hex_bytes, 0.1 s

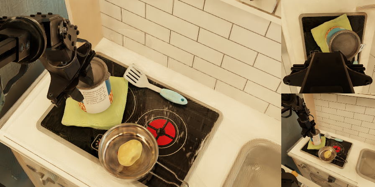R -96 537 343, 9 99 13, 52 -16 84, 20. Camera 651, 0 85 52, 100 0 0

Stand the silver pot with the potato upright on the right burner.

7637A18248397DA94C957
